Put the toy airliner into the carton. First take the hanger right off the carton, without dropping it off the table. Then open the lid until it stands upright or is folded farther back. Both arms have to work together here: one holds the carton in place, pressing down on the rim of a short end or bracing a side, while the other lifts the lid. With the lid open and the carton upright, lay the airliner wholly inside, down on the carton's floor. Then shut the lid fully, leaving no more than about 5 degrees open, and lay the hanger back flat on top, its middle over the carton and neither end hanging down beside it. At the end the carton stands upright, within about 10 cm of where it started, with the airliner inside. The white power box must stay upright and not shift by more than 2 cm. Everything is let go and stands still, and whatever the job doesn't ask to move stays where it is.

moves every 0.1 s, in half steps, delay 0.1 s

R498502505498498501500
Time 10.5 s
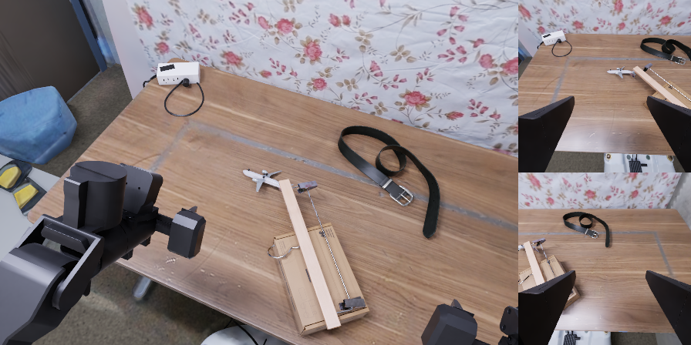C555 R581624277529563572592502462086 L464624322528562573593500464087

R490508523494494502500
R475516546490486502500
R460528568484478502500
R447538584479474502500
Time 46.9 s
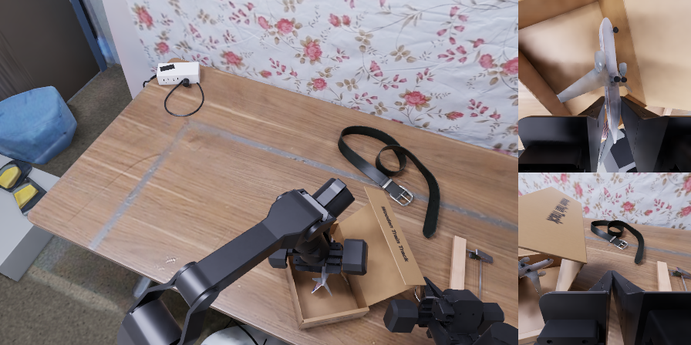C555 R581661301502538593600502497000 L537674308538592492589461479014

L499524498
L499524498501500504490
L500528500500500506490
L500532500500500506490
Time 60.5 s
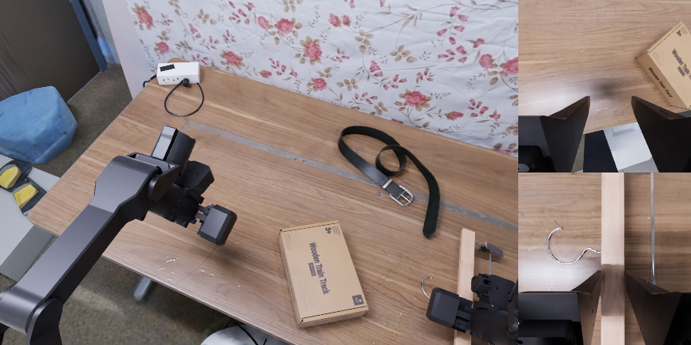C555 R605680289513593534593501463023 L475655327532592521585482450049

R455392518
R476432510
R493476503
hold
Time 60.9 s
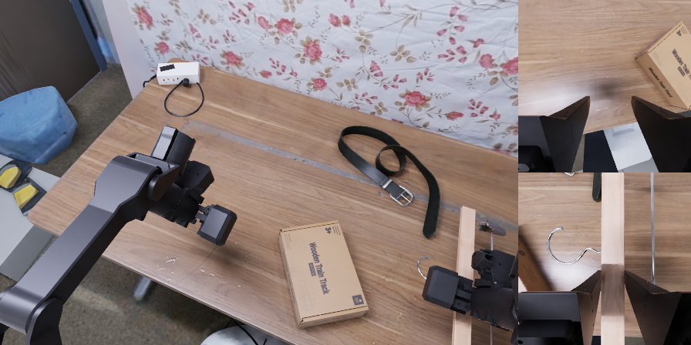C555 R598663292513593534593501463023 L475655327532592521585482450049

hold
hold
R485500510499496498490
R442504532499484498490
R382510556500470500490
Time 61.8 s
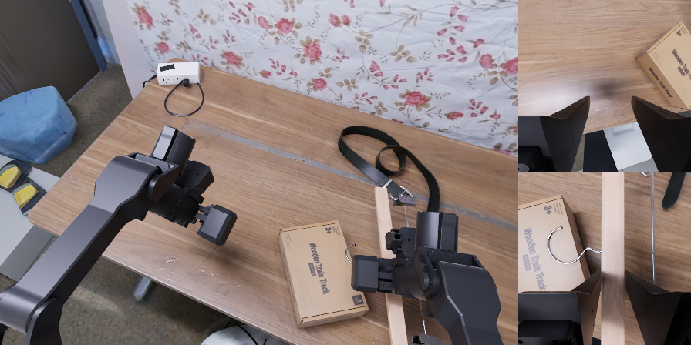C555 R562667305502593536600500494023 L475655327532592521585482450049

R341514506500462500490
R398508498501476502490
R460504497500492500490
R496502500
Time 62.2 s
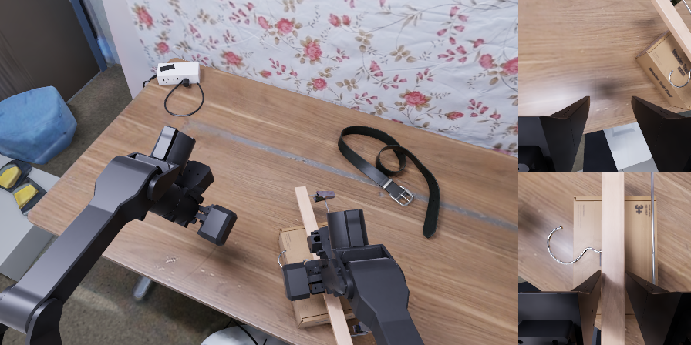C555 R534670306493593536599500517023 L475655327532592521585482450049

hold
hold
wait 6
R500512500
R502524499
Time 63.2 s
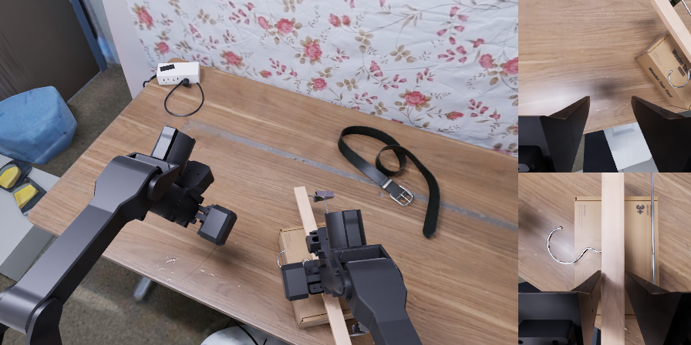C555 R534670307494593536599500517023 L475655327532592521585482450049

R500526500
R499526498
R500526500
R500522500
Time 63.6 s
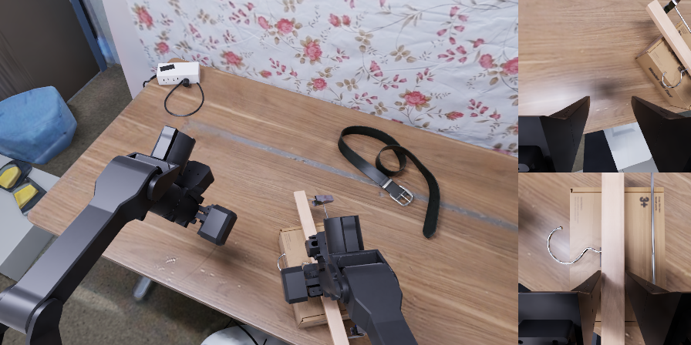C555 R534675306494593536599500517023 L475655327532592521585482450049

R500516500
R500512500
R500506500500500500524
R500502500500500500524
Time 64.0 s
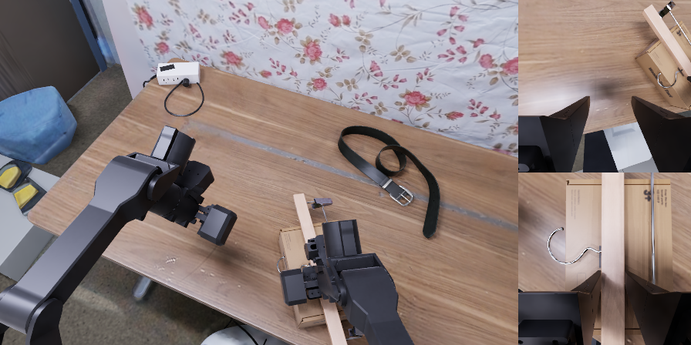C555 R534678306494593536599500517023 L475655327532592521585482450049

R499502498500500500522
hold
hold
hold
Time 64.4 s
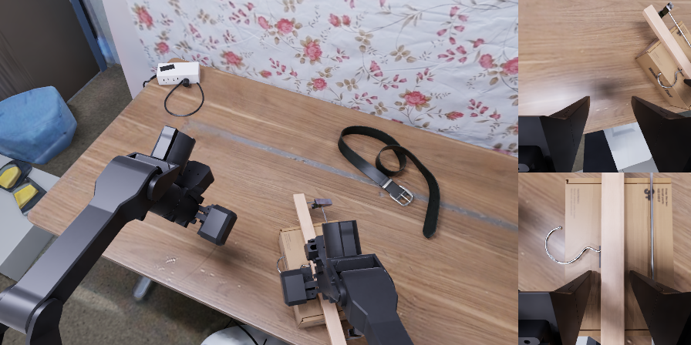C555 R534678306494593536599500517045 L475655327532592521585482450049

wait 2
R500476500
R500450500
R509424484500500500520
R519416467500500500520
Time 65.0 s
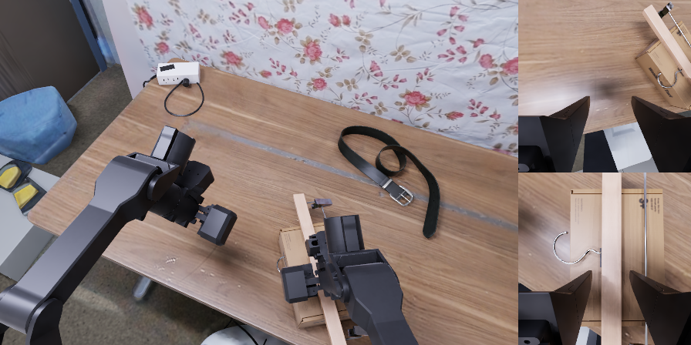C555 R534672306494593536599500516051 L475655327532592521585482450049

R524412458500500500510
R524414458
R514448475
R505484491
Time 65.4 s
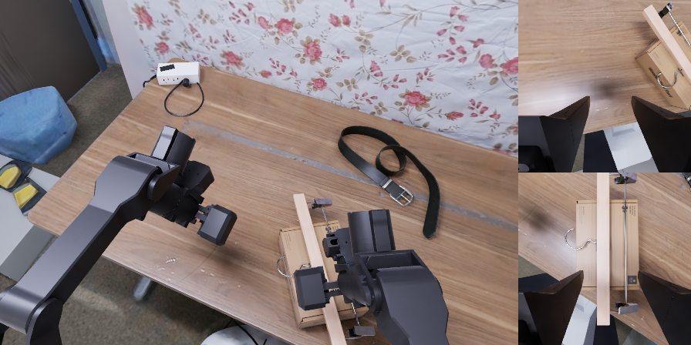C555 R539655299494593536599500516066 L475655327532592521585482450049

hold
hold
hold
hold
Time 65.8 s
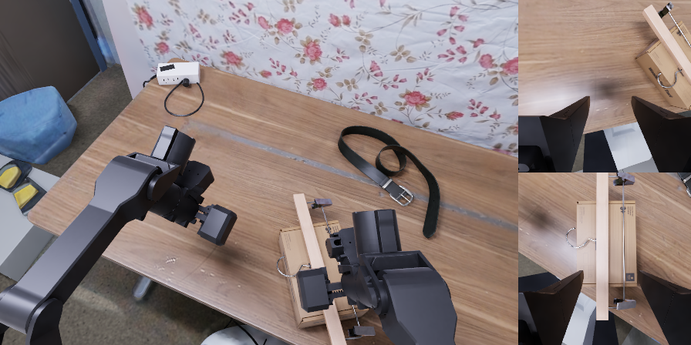C555 R539654298494593536599500516066 L475655327532592521585482450049

hold
hold
hold
hold
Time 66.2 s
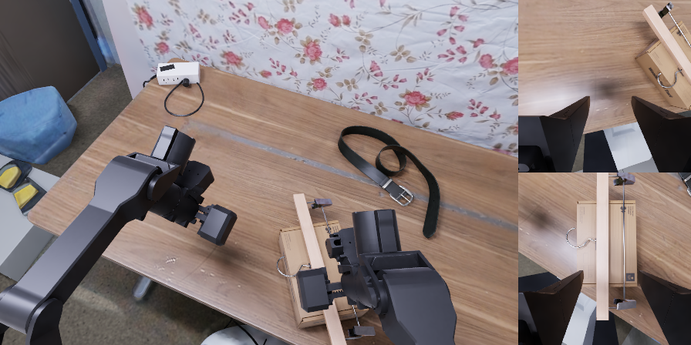C555 R539654298494593536599500516066 L475655327532592521585482450049

hold
hold
hold
hold
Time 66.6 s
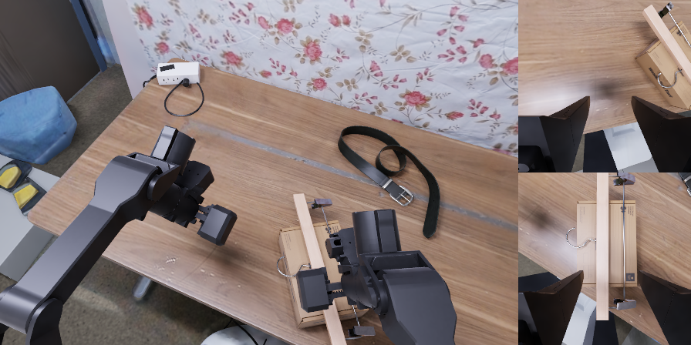C555 R539654298494593536599500516066 L475655327532592521585482450049

hold
hold
hold
hold
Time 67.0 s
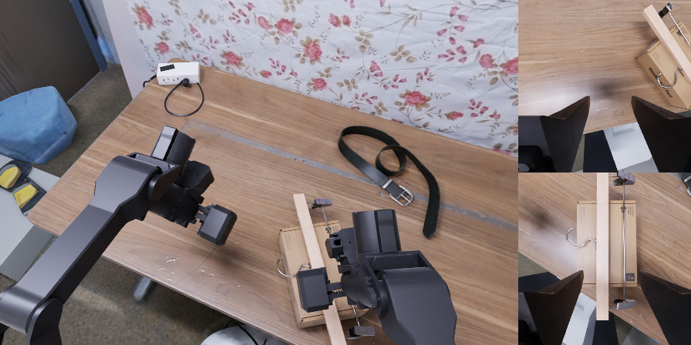C555 R539654298494593536599500516066 L475655327532592521585482450049

done
